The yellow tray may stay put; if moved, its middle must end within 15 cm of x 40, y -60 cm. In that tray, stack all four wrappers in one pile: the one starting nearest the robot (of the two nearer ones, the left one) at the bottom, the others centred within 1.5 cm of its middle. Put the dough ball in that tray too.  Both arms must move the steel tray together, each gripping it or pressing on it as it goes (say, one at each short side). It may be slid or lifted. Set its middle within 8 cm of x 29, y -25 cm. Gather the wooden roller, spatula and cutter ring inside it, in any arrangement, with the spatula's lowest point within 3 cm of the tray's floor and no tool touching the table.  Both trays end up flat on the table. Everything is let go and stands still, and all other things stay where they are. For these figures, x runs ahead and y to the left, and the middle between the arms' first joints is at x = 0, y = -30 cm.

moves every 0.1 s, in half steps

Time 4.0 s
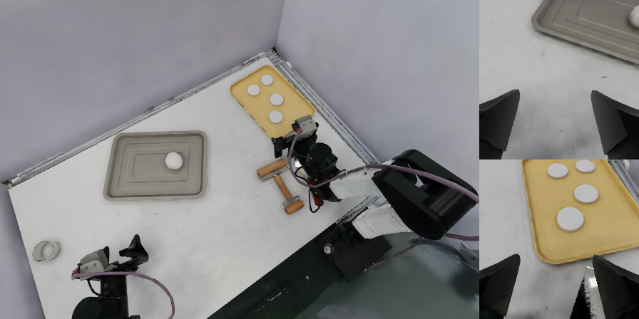C569 R537673340462523590592497540089 L411673252465524590592493538089

R499500516494500498500
R499498531487502494500
R496496572472502489494
R486482608461502486494
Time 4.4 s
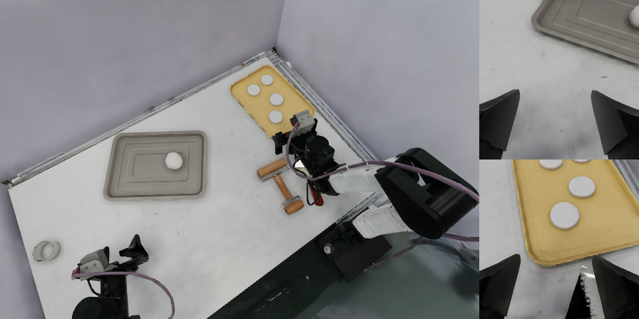C569 R538675343465530589593496538088 L411673252465524590592493538089

R482482629449500483489
R486506624433498478493
R491548609419496473493
R497570596412496471500
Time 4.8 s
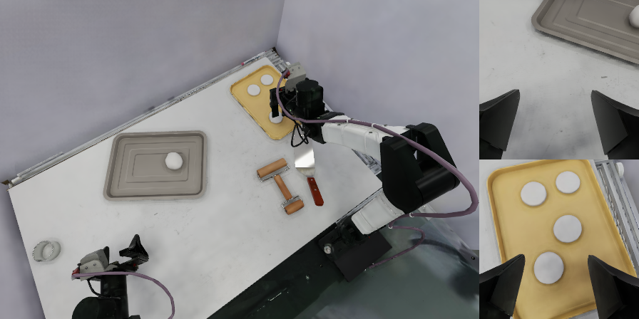C569 R534667373472551581594497534077 L411673252465524590592493538089

R502578580415498473500
R503576569421498475500
R506582535435496479500
R508586510446496484500
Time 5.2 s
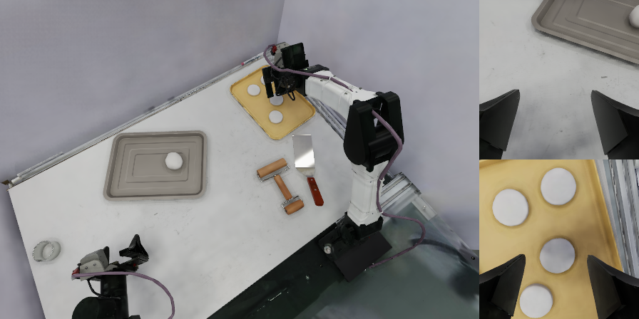C569 R533677390480576562594498533076 L411673252465524590592493538089

R512580482462496489500
R508562481476496494500
R503534488488496500500
R498512499
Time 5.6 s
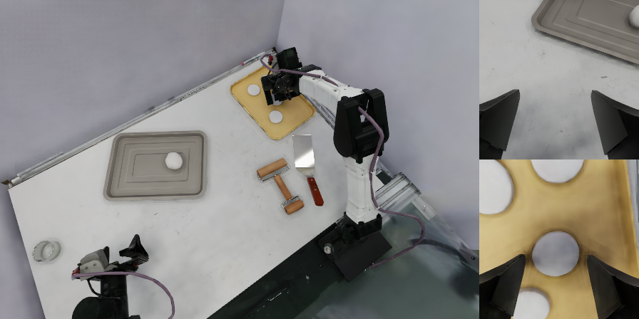C569 R535687388484584551594498534076 L411673252465524590592493538089

R499504502
R499504502
R499504502
hold
hold
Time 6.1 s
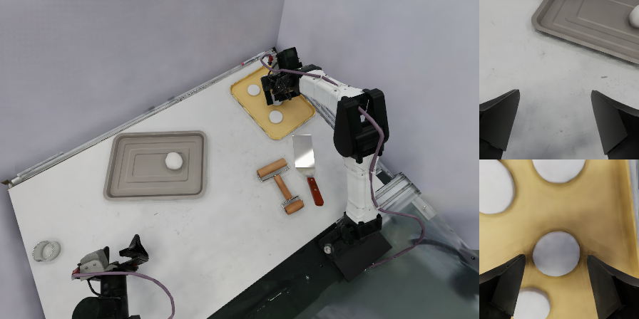C569 R535687388483584551594498535076 L411673252465524590592493538089

hold
hold
hold
hold
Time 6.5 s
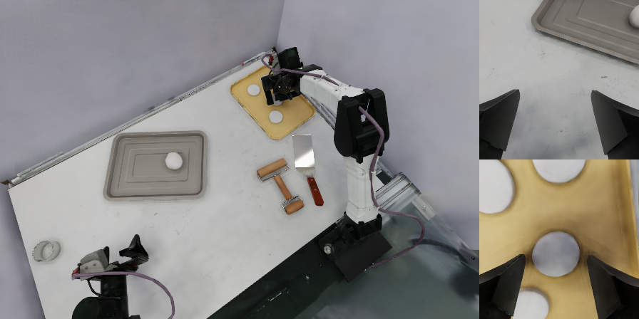C569 R535687388481584550594499535076 L411673252465524590592493538089

hold
hold
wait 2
R500506500500500500465
R500512500500500500465
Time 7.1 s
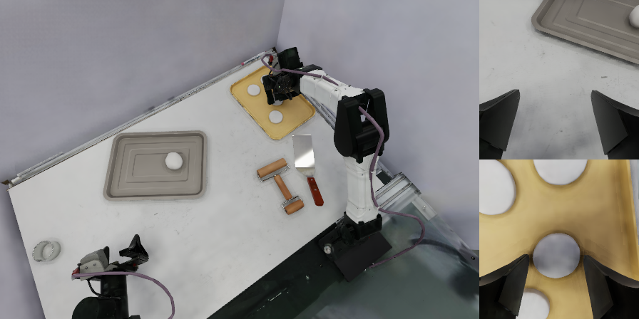C569 R534687388481584551593500536067 L411673252465524590592493538089

R500512500498500499474
R501512498498500499486
R501504498498500499486
R499496497498500499486
R501482496
R501470496
R499442483
R498414470
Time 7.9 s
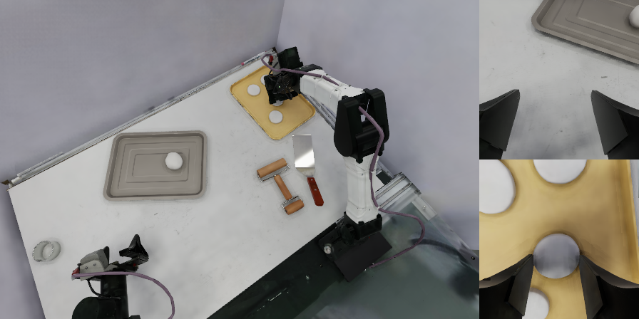C569 R535687387481585550593500536055 L411673252465524590592493538089

R496404440500494500490
R495394413502492501490
R492412399506490502490
R482440395508488503490
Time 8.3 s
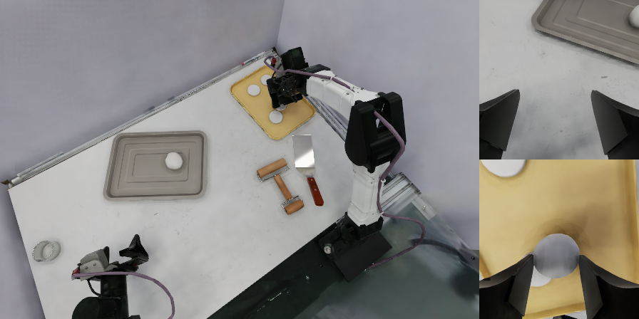C569 R536680376481586547592499538055 L411673252465524590592493538089

R482482421508490503490
R484510451508492503490
R488504485511496505490
R488490504513498506490
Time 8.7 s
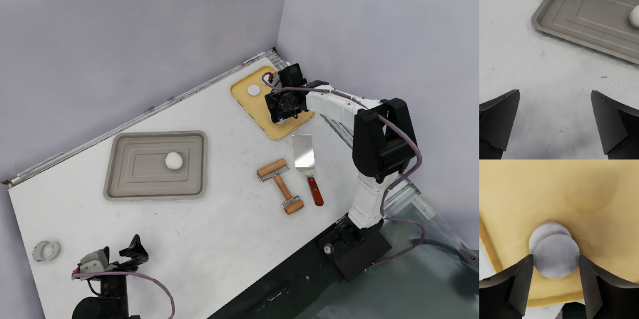C569 R535685366480587544591499542055 L411673252465524590592493538089

R487472513513500506490
R489470510511500505490
R490470508509500504490
R491470503509500504490
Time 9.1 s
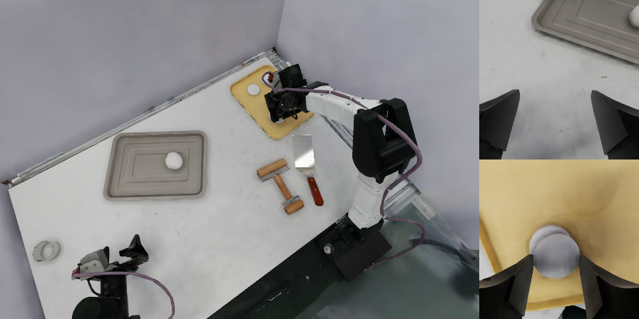C569 R535685367479586546591499542055 L411673252465524590592493538089

R492472502508500503490
R492472502508500503490
R493472500508500503490
R494474501506500502490
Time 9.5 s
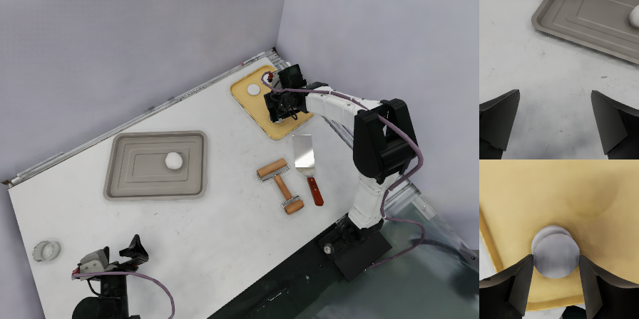C569 R534684366479585547591499542055 L411673252465524590592493538089

R496478502
R501486506
R502496504
hold
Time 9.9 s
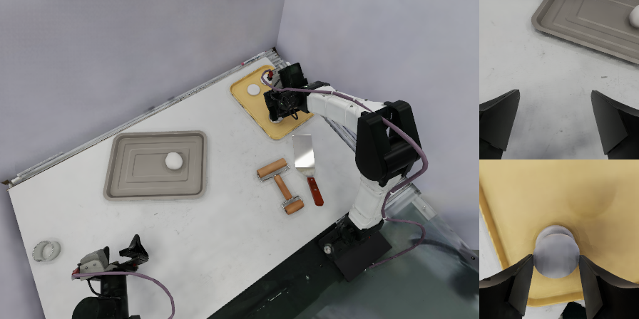C569 R533682367478584549591499542055 L411673252465524590592493538089

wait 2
R501504503
R499508504
R498516506
R497522508
R497526508
R498528506
R498530503498500499519
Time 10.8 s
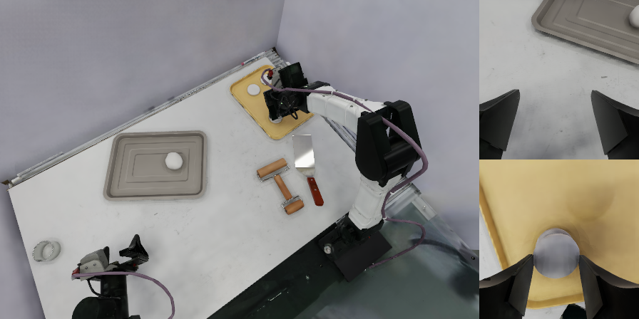C569 R533681368477583550591499542056 L411673252465524590592493538089

R499532502496500499519
R501532498496500499517
R502534497
R502534497
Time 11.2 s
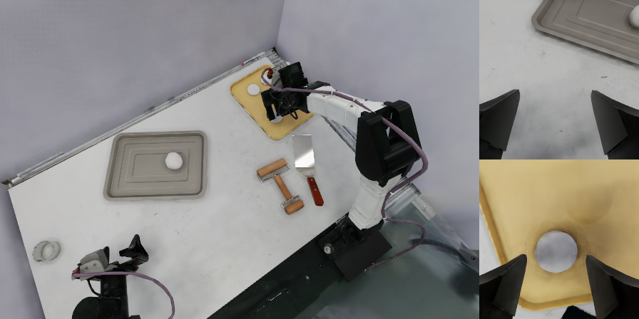C569 R533681368477583551591499542073 L411673252465524590592493538089

R503536495494500498500
R504534493492500497500
R503528492495500497500
R502516494
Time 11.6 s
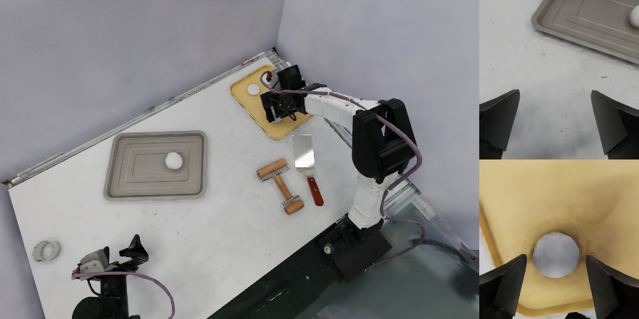C569 R533685368477584549591499542073 L411673252465524590592493538089

R502492497
R500474500
R498448511502502501500
R497422519503504502500
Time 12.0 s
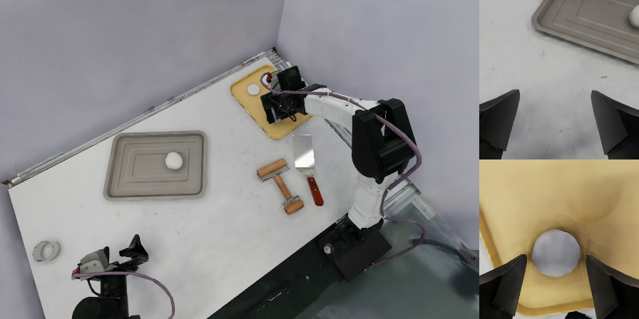C569 R533685367478585548591499542073 L411673252465524590592493538089

R492408557511508505500
R485406588519512508500
R484432616522516510500
R489468629521520509500
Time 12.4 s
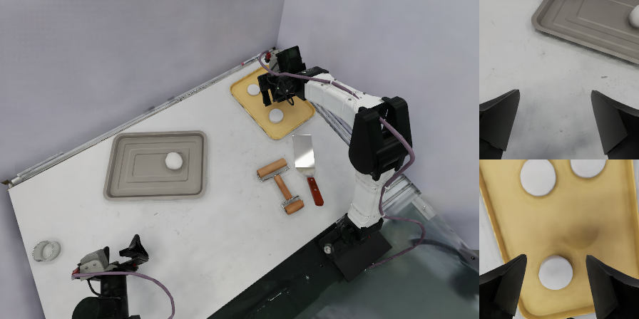C569 R529673379475578557592500540073 L411673252465524590592493538089

R496500634520522506500
R497506639524524506500
R490502639528522509500
R487496640532522509500
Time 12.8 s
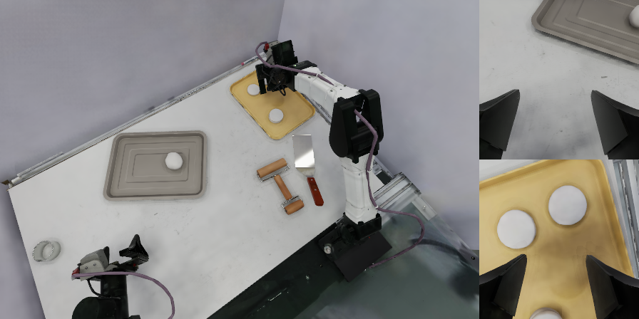C569 R527679397480574564595499531073 L411673252465524590592493538089

R491502616529518510500
R496512590526516508500
R502516556518510505500
R503512543517508504500
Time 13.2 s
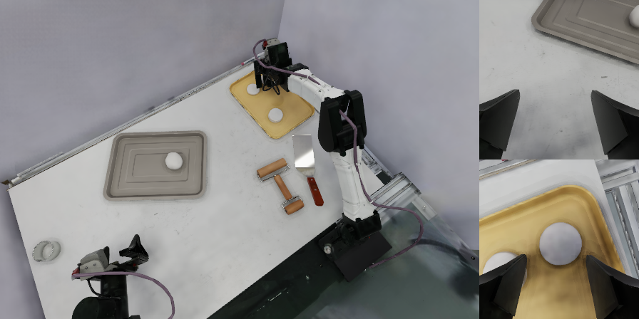C569 R525686410482567572597500525073 L411673252465524590592493538089

R503510528511506502500
R503506521508504503500
R504504512
R506504509
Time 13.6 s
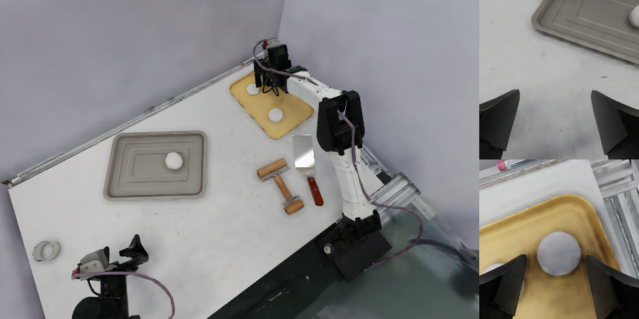C569 R525686413482564575597500524073 L411673252465524590592493538089

R506504506
R506504506
R507504504
R507506504
R507504504
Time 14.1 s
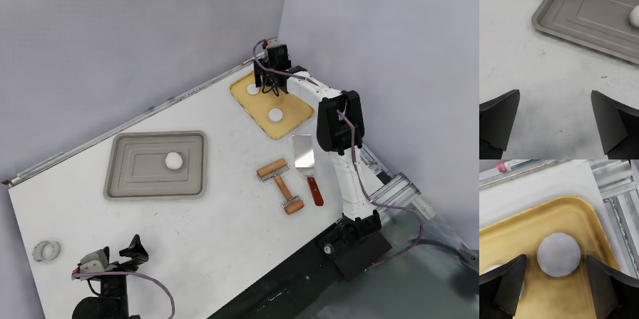C569 R525686413482563575597500524073 L411673252465524590592493538089

R507504504
R506504502
R506504502
R504504501
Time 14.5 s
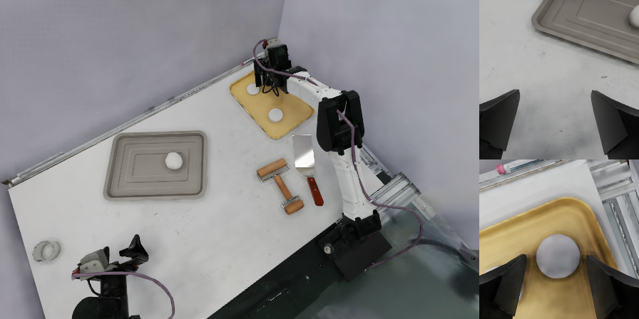C569 R525686414482563576597500523073 L411673252465524590592493538089

R504504501
R504504498
R503504495
R502504494
R502504494
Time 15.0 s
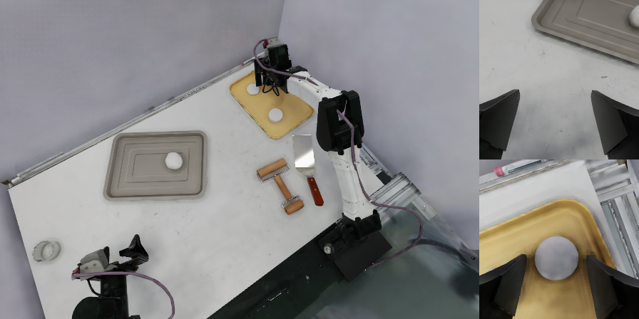C569 R525686414482562576597500523073 L411673252465524590592493538089

R502510494497500498465
R502516494497500498465
R499516494497500498474
R497516493497498498486
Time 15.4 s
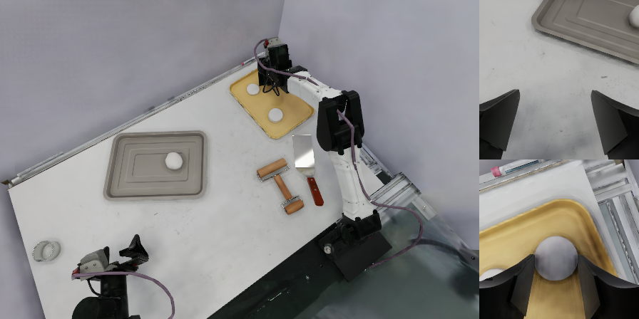C569 R526686414483563576598500522052 L411673252465524590592493538089

R497506493497498498486
R497498493497498498486
R497484493
R498472492
R498446477498496499490
R500420464500494500490
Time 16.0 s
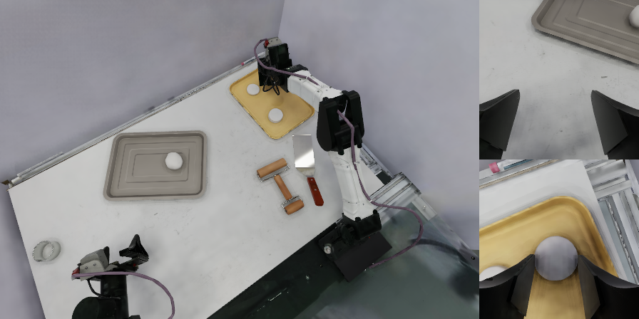C569 R526686413483564575598500522052 L411673252465524590592493538089

R505408427502488501490
R507396395504484501490
R503392378509478504490
R492388385519474508490
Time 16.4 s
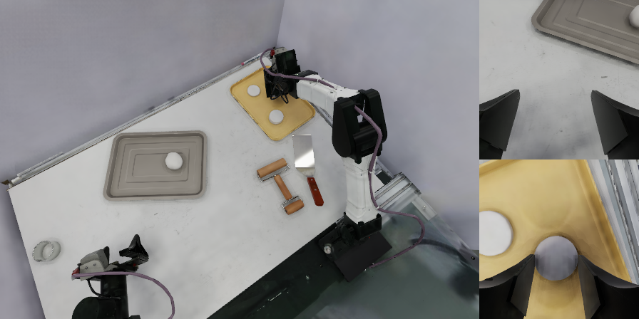C569 R533684394485573567597498524052 L411673252465524590592493538089

R485394395526472512490
R478408395527470513490
R471426402527468513490
R468442410527470513490
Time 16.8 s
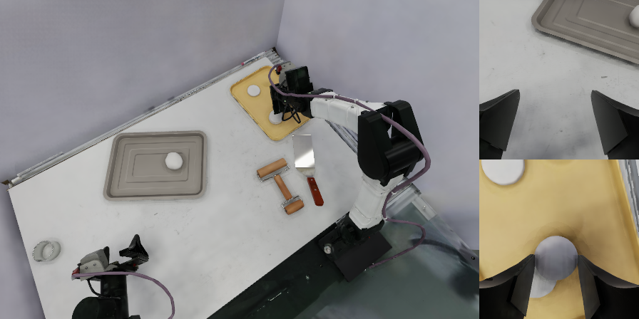C569 R537681376480573565595498531052 L411673252465524590592493538089

R466460442527474513490
R467472466526478512490
R464470496526482512490
R464472500521484511490
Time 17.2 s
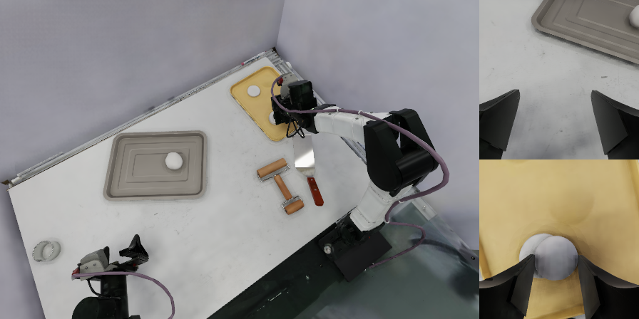C569 R537683368475570567593498536052 L411673252465524590592493538089

R467468500518484509490
R467466500515486510490
R468466498513486509490
R468466498512486508490
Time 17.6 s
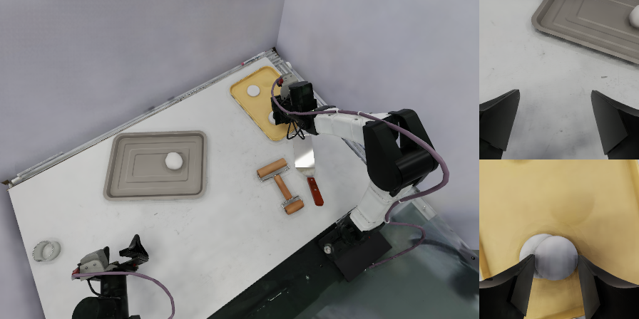C569 R537683368474568568593499537052 L411673252465524590592493538089

R469466496512486508490
R469466496512486508490
R471468497512488508490
R477470499510490507490
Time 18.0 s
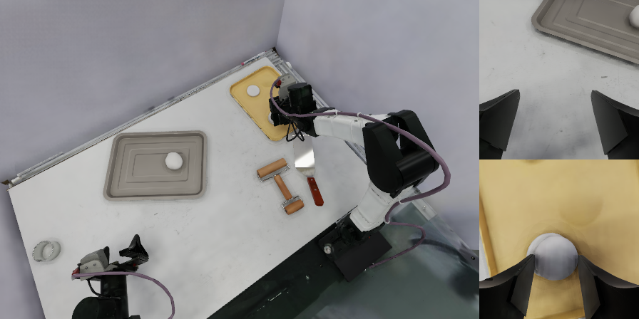C569 R534683367471567568592499540052 L411673252465524590592493538089

R487472506509496504490
R500476512508500503490
R505486510
R506496506
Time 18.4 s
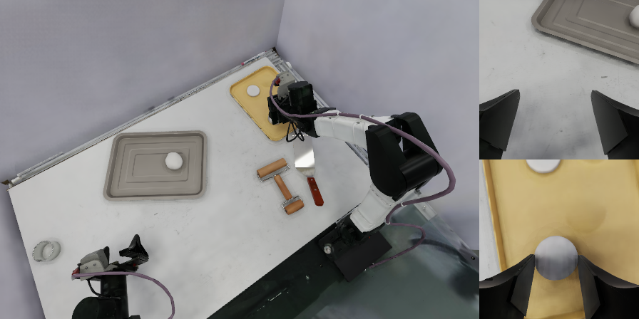C569 R532679367467563570590500543052 L411673252465524590592493538089

R507502504
R505502503
R503502502
hold
R503506499 L479496499494496498500
R504510501 L461492498489490495500
R506518499 L411478497475478491495
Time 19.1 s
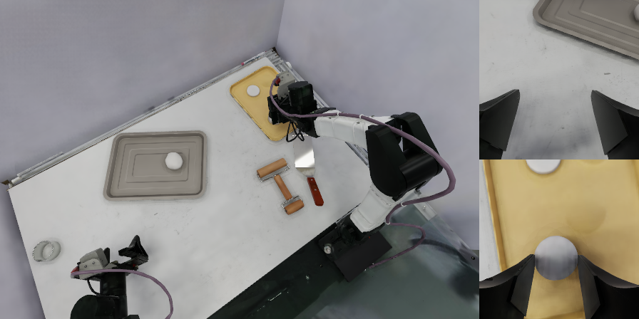C569 R532679367466563570590500543052 L411674251464528589592491539089

R506526499 L367458499467470488495
R507530497 L335456493454462482491
R507532497 L331476480444458473495
R507532497497502498519 L339510469435456460494
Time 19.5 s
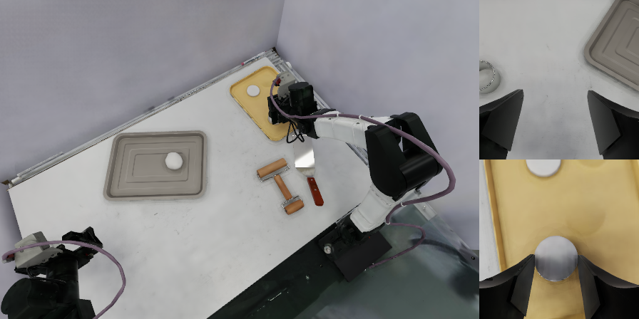C569 R532679368466562571590500543052 L385661255449536578583495556080

R508532495495502497519 L346538461431456448500
R509534494493502496517 L356556454434456445500
R509534494493502496500 L364556452438458445500
R510522492493502496500 L399570453449464450500
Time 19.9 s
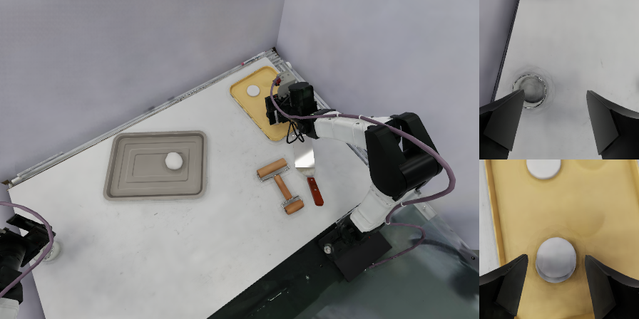C569 R531678368466561572590500543070 L353663254445567550566498575078

R509510494493502496500 L430580457459470457500
R501484503492502495500 L477584459471480467500
R494458513492502495500 L499576468480488475500
R471448548490500493500 L507546478490492486500
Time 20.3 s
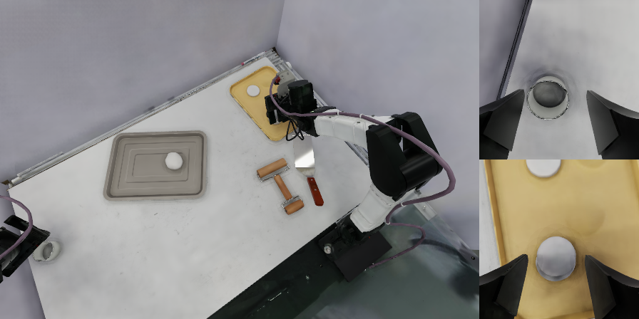C569 R531678368466563570590500543070 L346675250452580535558499581078

R453448579491500496500 L502522489496494495500
R440482599486498493500 L497508493
R438534595477498487500 L497506493
R439574582469498485500 L499506494
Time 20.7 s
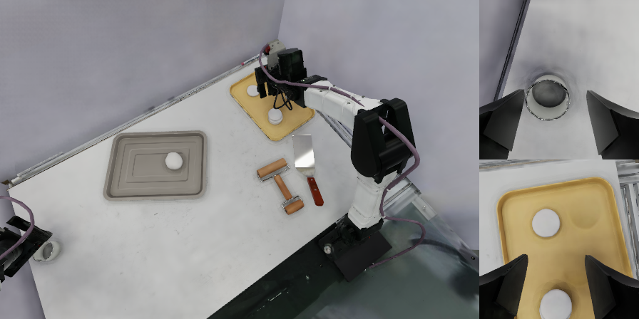C569 R522666387465559573590500543070 L347677250453582534557499582078

R437584574469498485500 L499506494
R451584554475498486500 L499506494
R463584538479498489500 L499506494
R485586509480500490500 L499506494
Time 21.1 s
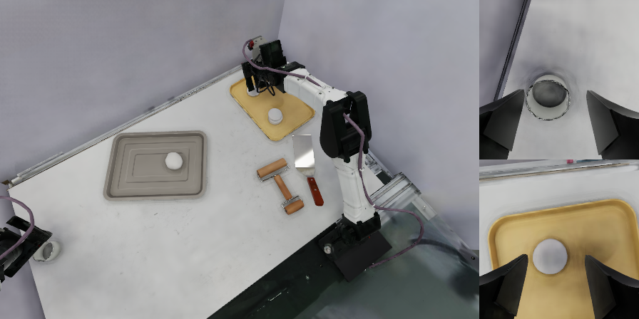C569 R512678401467567567589500545070 L347677250453582533557499582078

R495580497484500492500 L499506494
R500562488487500494500 L501506496
R499542490493500496500 L499506497
R498530492495500497500 L500504500
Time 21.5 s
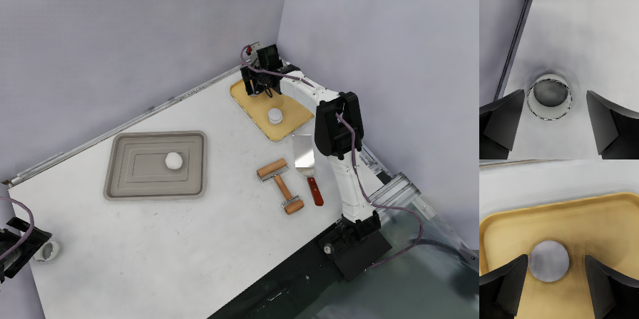C569 R512684401468570564589500545070 L347677249453582533556499583078

R498528492495500497500
R498530492495500497500
R498530492495500497500
R499530490495500497500
R499530490493500496500
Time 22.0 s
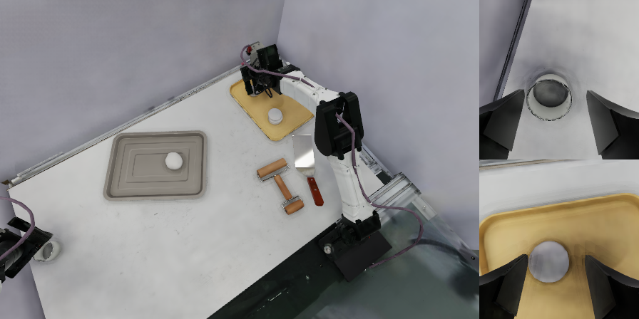C569 R512684401468569564589500545070 L347678249453582533556499583078

R499530490493500496500
R498524492495500497500
R499514494
R502502497
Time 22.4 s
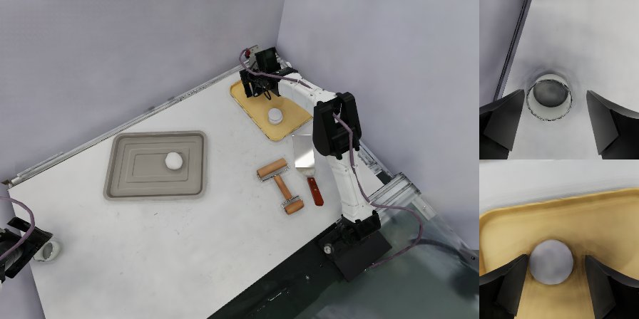C569 R512687401468571563589500546070 L347678249453582533556499583078

R504502498
R504502498
R504502498
R504502498
R504504498
R504502498
R504502498
R504502498
R504502498
R504508498498500499468 L501502496
R502514497498500499468 L499508490
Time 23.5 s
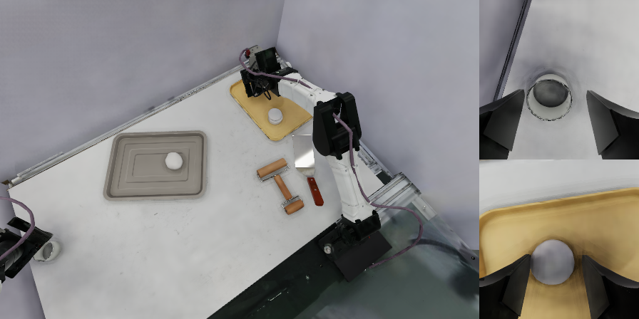C569 R512687401468571563589500545057 L347678249453582533556499583078

R502514497498500499476 L501524484500498500500
R502514497498500499487 L503542478
R502506497498500499487 L504552479
R502498497498500499487 L502552487
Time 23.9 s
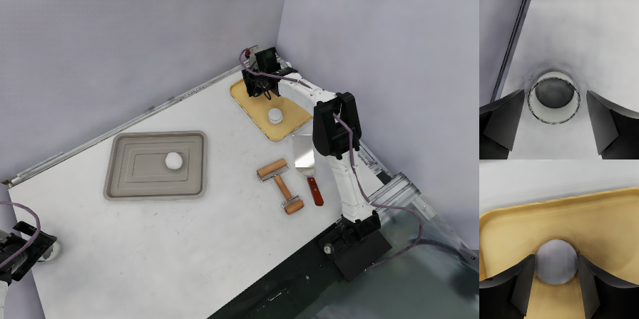C569 R512687401468571563589500545052 L347683246453583531555499584078

R504486498 L497538498
R502474497 L497532501
R509446487 L498522499500500500460
R515420477 L502514497500500500460
